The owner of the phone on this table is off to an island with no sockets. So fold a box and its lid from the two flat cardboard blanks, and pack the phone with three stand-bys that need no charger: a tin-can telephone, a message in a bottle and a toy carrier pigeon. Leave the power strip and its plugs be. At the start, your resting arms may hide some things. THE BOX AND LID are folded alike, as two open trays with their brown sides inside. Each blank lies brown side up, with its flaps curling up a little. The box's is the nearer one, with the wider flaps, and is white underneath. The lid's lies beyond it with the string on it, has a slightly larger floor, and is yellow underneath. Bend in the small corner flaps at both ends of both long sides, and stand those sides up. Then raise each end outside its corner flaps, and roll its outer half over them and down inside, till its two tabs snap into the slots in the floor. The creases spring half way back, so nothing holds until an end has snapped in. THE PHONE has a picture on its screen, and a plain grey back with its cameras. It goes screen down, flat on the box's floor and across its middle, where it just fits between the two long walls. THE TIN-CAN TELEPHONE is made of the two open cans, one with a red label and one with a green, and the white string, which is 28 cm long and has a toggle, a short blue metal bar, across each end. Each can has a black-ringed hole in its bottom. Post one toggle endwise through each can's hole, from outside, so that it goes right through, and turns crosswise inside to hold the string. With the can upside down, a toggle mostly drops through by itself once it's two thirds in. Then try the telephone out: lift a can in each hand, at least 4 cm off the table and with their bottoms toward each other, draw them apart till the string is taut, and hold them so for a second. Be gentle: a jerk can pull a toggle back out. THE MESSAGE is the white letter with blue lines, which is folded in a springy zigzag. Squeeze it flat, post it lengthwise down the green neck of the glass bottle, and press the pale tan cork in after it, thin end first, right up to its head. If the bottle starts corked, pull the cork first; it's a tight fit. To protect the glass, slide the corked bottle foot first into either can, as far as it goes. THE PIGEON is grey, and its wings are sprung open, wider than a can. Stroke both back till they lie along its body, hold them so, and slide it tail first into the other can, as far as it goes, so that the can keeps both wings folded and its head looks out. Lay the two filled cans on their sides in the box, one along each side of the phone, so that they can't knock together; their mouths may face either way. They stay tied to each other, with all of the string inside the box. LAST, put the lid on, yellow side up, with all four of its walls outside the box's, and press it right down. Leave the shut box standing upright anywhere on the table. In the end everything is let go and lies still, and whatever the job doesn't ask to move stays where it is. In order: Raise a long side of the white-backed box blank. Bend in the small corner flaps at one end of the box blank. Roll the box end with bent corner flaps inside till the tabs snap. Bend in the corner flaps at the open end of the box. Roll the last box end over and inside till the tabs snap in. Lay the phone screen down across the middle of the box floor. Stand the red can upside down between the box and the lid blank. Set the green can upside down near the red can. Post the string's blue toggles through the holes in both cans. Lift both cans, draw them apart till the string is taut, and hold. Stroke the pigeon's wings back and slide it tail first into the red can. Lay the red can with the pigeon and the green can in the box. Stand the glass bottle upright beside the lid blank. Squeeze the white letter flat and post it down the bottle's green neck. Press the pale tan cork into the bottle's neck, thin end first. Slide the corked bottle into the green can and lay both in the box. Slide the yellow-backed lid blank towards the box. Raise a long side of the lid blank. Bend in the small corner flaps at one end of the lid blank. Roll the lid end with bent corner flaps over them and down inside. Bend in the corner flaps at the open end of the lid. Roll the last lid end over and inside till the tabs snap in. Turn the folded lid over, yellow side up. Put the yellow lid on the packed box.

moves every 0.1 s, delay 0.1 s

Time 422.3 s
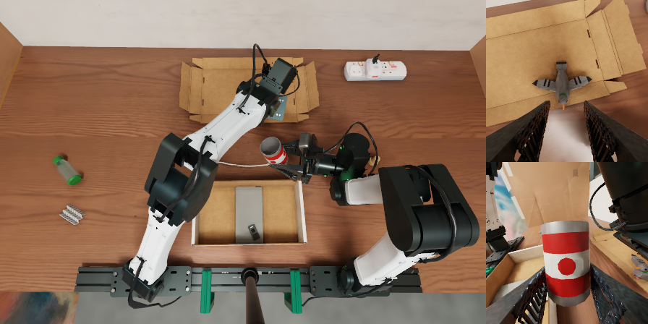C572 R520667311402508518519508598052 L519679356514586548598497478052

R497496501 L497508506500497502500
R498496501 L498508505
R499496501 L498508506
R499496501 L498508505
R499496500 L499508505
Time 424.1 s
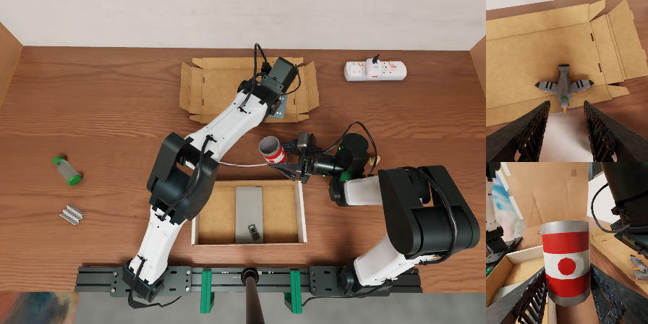C572 R519666311402508519520508598052 L519680358512586550598498481052

L498507500
L498507500
L499507500
L499505500
L499502501
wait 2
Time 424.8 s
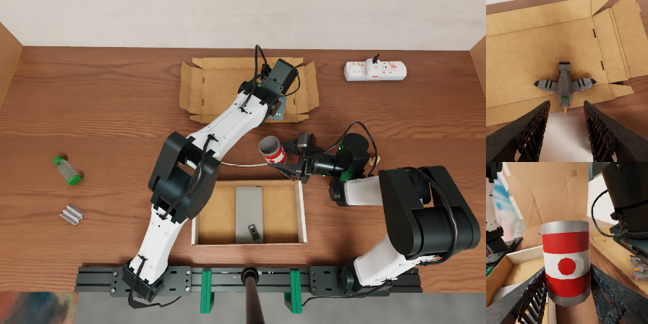C572 R519666311402508519520508598052 L519681357511587549598498481051

hold
L499503502499499500500
L498508502
L498508501
L498510500498499500500
L499511500498499500500
L499510500
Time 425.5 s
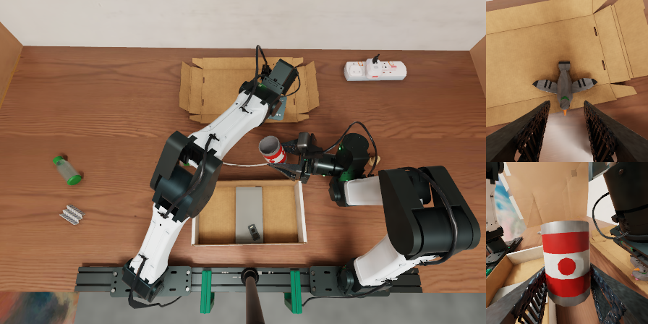C572 R519666311402508519520508598052 L519684357510588547598499481051

L499511501498499500500
L499509502498499500500
L500507502
L499508501498498500500
L498509501
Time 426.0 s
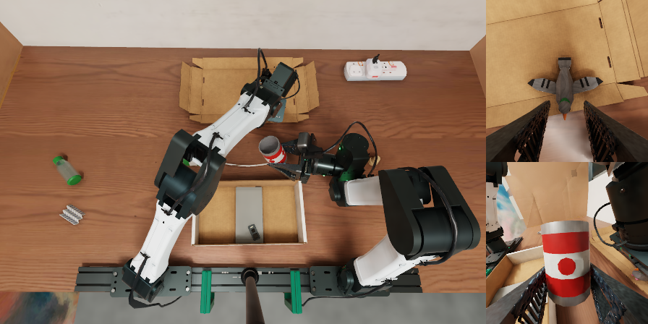C572 R519666311402508519520508598052 L519688357509589545598500482051

L499507501
L498509501498499500500
L498511502
L498509501
L498510501
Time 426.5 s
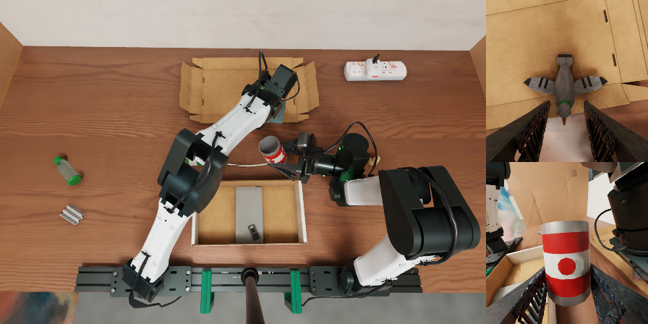C572 R519666311402508519520508598052 L518691357508590544599500483051

L498510502499499500500
L498509501
L498511501
L499509502499499500500
L499508502
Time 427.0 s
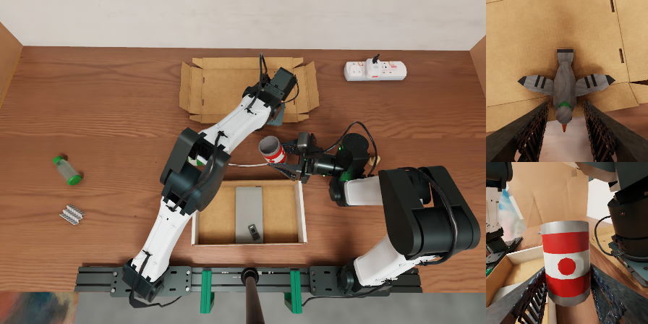C572 R519666311402508519520508598052 L518694357507590542599501483051

L499509502
L499509502
L499508502499500500500
L498508501
L498506501
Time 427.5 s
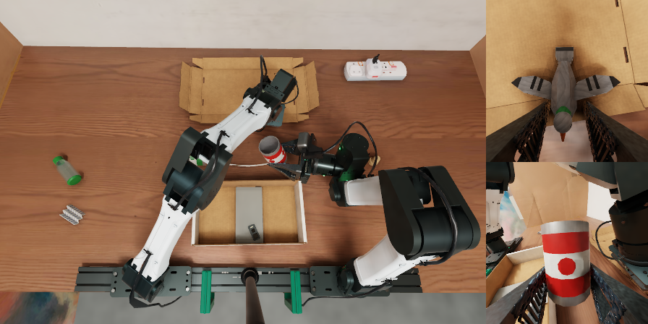C572 R519666311402508519520508598052 L519696358507590542599501483051

L497505500
L497505499
L497505499
L497505499
L497505499
L497505499
L497505499
L497505499
L497505499
L497505499
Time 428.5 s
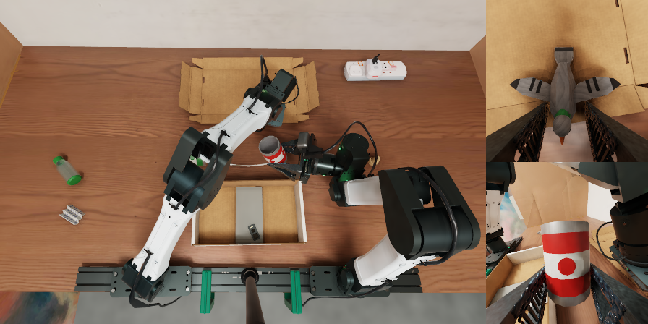C572 R519666311402508519520508598052 L519696358507590542599501483051

L498504499
L498503499
L498503499
L498502499
L498503499
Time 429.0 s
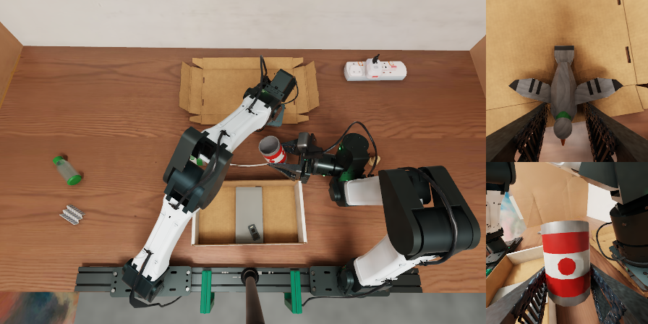C572 R519666311402508519520508598052 L519697358507591542599500483051

L498503499
L498503499
L498503499
L498503499
L498503499
L499502499
L499502499
L499502499
L499502499500500500461
L499502499500500500461
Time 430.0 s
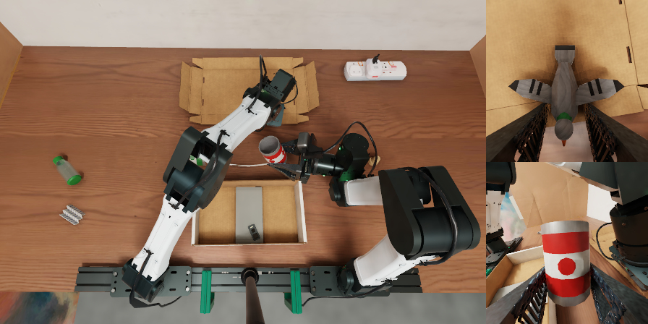C572 R519666311402508519520508598052 L518697358507591542599500484041

L499501499500500500481
L499501499500500500484
L499501499500500500484
L499501499500500500484
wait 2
L499501498
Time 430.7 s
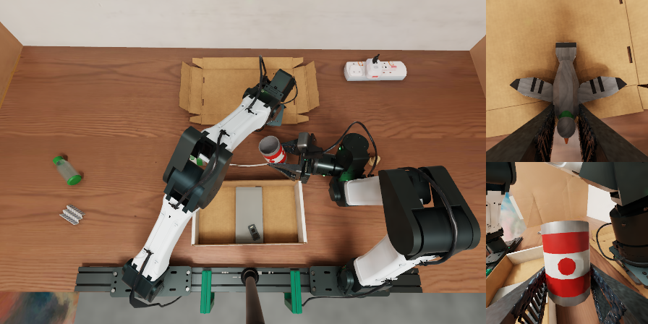C572 R519666311402508519520508598052 L518697358507591542599500484030

L499501498
L499501498
L499501498
L499501498
L499501498
L498481498502500499490
L498461499504499498490
L486445497504496497490
L477428497505493496490
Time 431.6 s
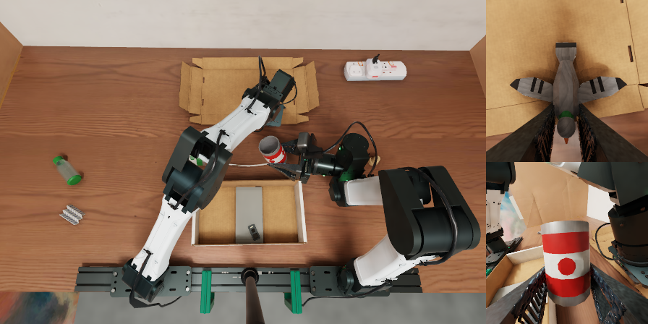C572 R519666311402508519520508598052 L516697356505592540599501484030

L484431503507494494490
L481437505507491494490
L474452499504489496490
L465463494500486498490
L472465498502488497490
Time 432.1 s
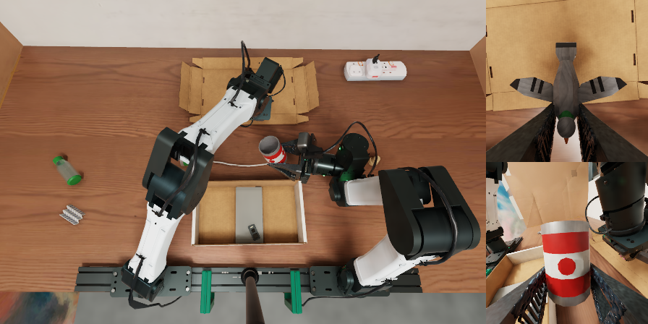C572 R519666311402508519520508598052 L506686355502592538600500494030

L472461500504486496490
L470460497504483497490
L472460497504484497490
L468461499505480497490
L465464498505477498490
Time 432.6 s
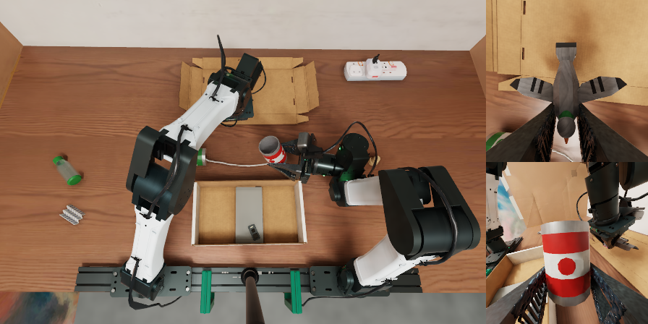C572 R519666311402508519520508598052 L492684352495595532599501513030

L462466497505474498490
L462467498506472498490
L463468498507472498490
L464468498507471499490
L465469497507471499490
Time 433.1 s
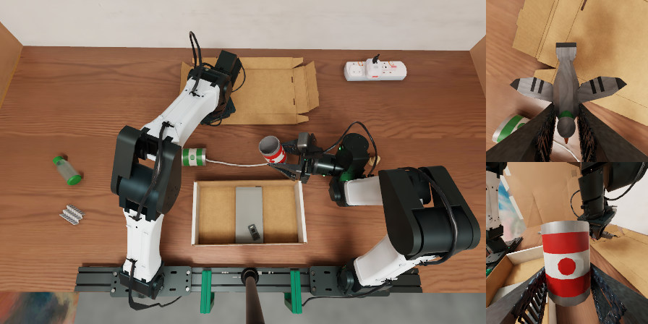C572 R519666311402508519520508598052 L475683349484596525588502547030

L465469498507471499490
L464470498508471500490
L464471498508471501490
L464471498509471501490
L465472498509471502490
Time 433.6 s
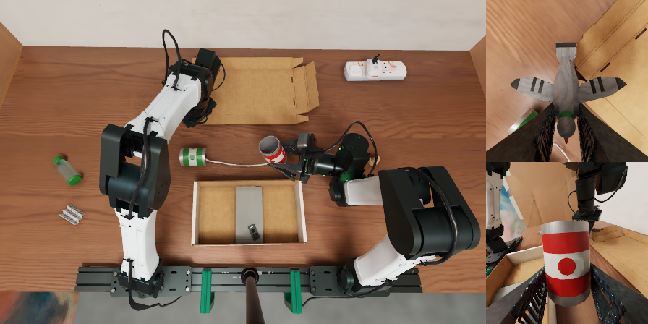C572 R519666311402508519520508598052 L460683347476596516566504575030

L464473497509471502490
L464474497509471503490
L464476497508471503490
L464478497508471504490
L465481499509472505490
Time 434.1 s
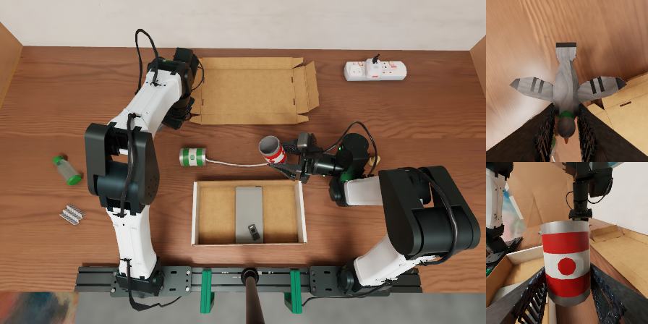C572 R519666311402508519520508598052 L445683343469595506534506594030

L466485501509472505490
L466491500507472505490
L466497499506472506490
L468504501506473506490
L473504503506477507490
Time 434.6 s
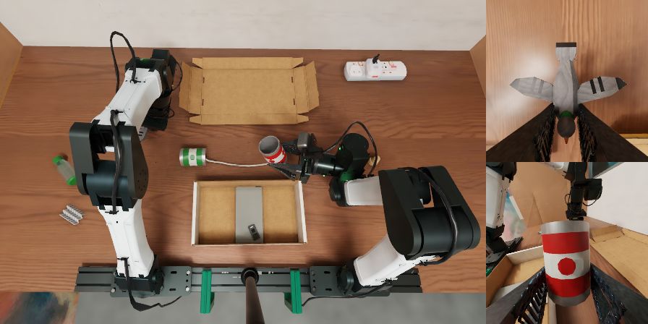C572 R519666311402508519520508598052 L432686339465593496499504600030

L478502504506480506490
L486496506506487505490
L488494508506489505490
L489493508506491505490
L488495508505491505490
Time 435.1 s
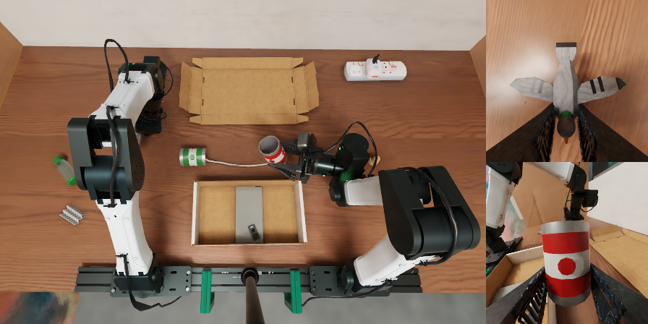C572 R519666311402508519520508598052 L426690338463592490481504598030

L488494508505492505490
L489494509505493505490
L490493510506494505490
L490492511506494505490
L490492510506494505490
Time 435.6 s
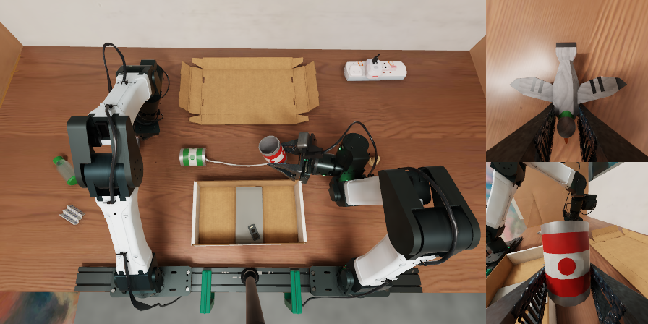C572 R519666311402508519520508598052 L423693336462591486472503596030

L492491510505496504490
L495489511505497504490
L496488512505499504490
L497488513506499504490
L497488513505500504490
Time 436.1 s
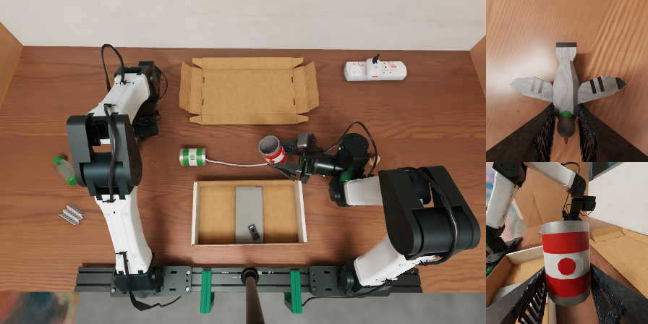C572 R519666311402508519520508598052 L422694336462591484468503595030

L497488512505500503490
L497488512505500503490
L497487512505500503490
L497487512505500503490
L497487512505500503490
L497487512505500503490
L497487512505500503490
L497487512505500503490
L497487512505500503490
L497489510504500503490
L498492506503500503490
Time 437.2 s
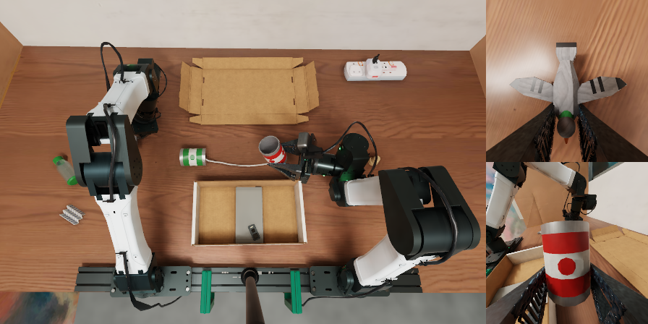C572 R519666311402508519520508598052 L421692339461591487468499595030

L500495503
L501496501
L501497502
L501497501
L502497501
L502497501
L502497501
L502497501
L502497501
L502500501
L502504501500501500490
L502507500
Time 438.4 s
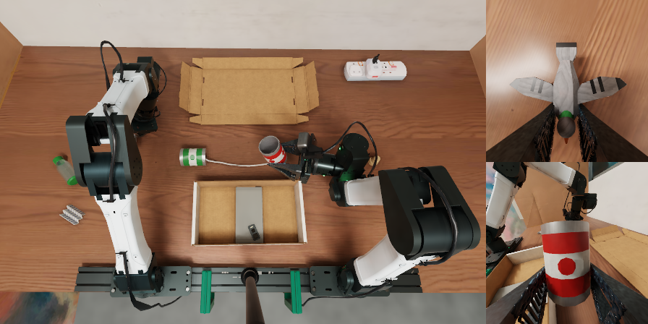C572 R519666311402508519520508598052 L420692339459591488467498595030

L502511499498501500490
L502510498497501500490
L502511497497501500490
L502509500
L502507500
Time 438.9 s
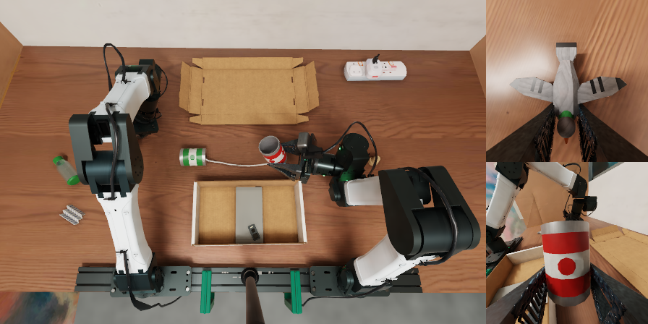C572 R519666311402508519520508598052 L420695339460590487467499595030

L502509499498501500490
L502511498
L502510499
L502507499
L502503500
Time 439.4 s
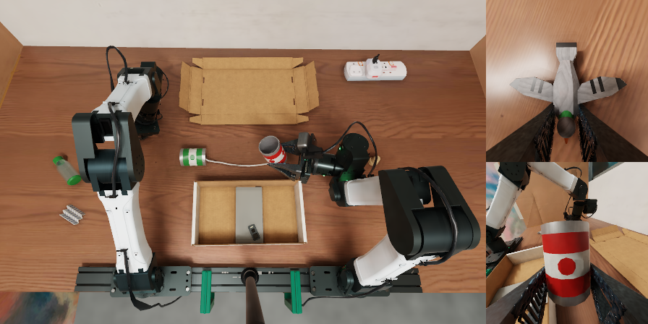C572 R519666311402508519520508598052 L420698339460590486467501595030

L502502500
L502502499
L502502500
L502502499
L502502499
L502502499
L502502499
L502502499
L502502499
L502502499
L502502499
L502502499
L502502499
L502501499
L501501499
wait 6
L500501499499500500527
L500501499499500500527
L501501500500500500518
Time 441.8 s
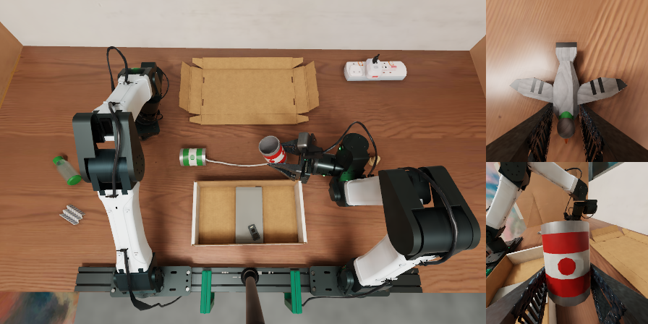C572 R519666311402508519520508598052 L420698339459590485468501595054

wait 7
L500480500503500500500
L500461500506500500500
L501451501505506497500
L502442503505513494500
L503450505502520491500
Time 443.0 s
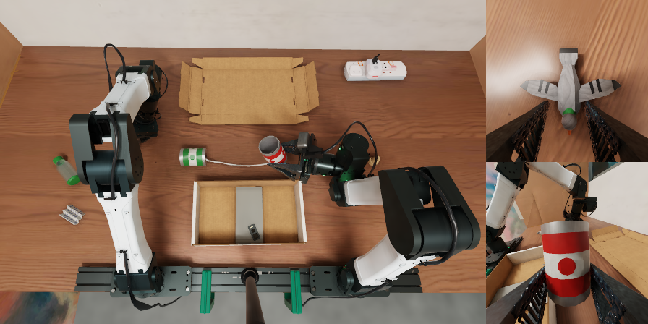C572 R519666311402508519520508598052 L420691339460591488471500596055

L503463505498524489500
L502473504496525489505
L501476506497526489505
L501475507498527489500
L501473507499528488500
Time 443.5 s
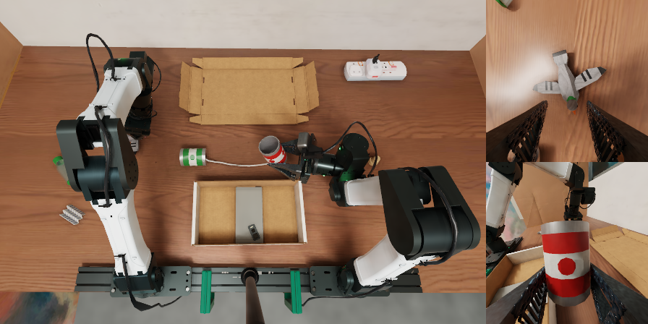C572 R519666311402508519520508598052 L422688338468594489500511599059

L501472508500528488500
L501471509501528489500
L502470509502528489505
L502470509503529489505
L501470509504529489500
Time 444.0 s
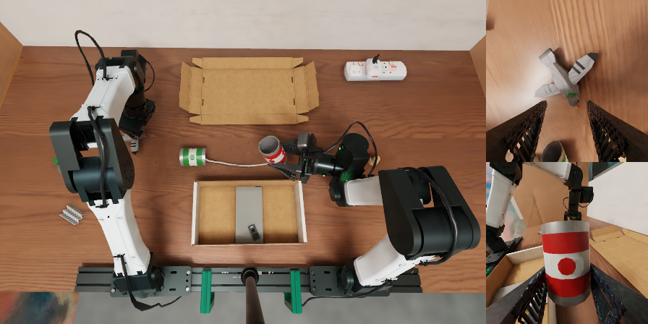C572 R519666311402508519520508598052 L422687338478597490534517593064

L501471509504529489500
L502472509505529489500
L502472509505529489500
L502472509506529490505
L502471509507529490505
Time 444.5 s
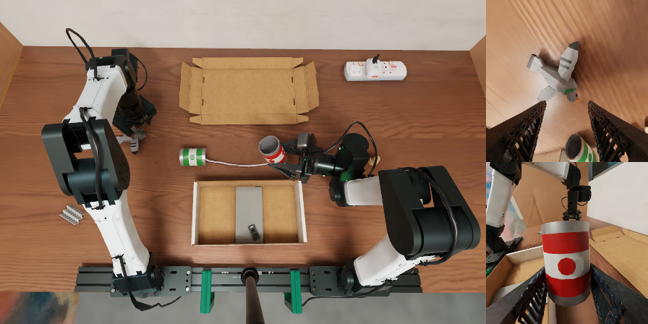C572 R519666311402508519520508598052 L423687339488599492564514576066

L502471509508529490500
L502471509508530490500
L502472508509530490500
L502473509510530491500
L502473508510529491505
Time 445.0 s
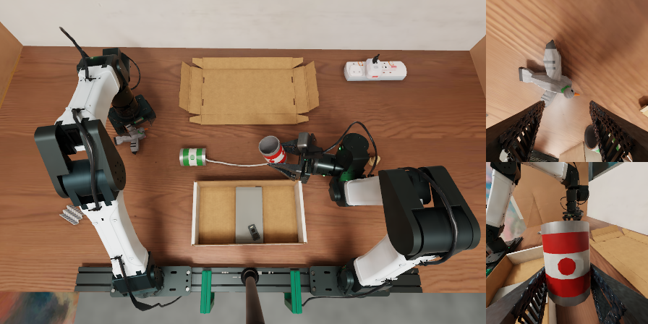C572 R519666311402508519520508598052 L424686339498600495587505549068

L503474507510529491505
L503476506511529491500
L503476506512530491500
L503477504512530491500
L504478504512530491500
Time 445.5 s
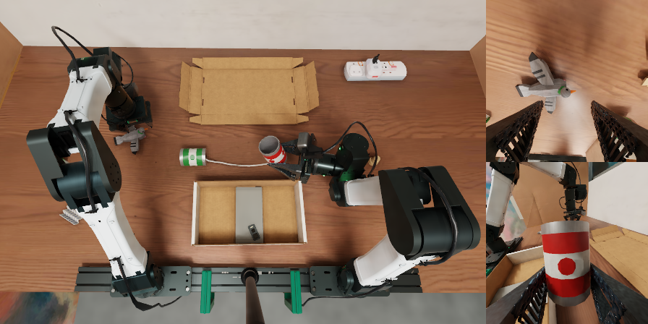C572 R519666311402508519520508598052 L424685340507600499598494518072

L504479504512530491505
L504479504513529492505
L504479504514529492500
L505478503514529492500
L505477503515529493500
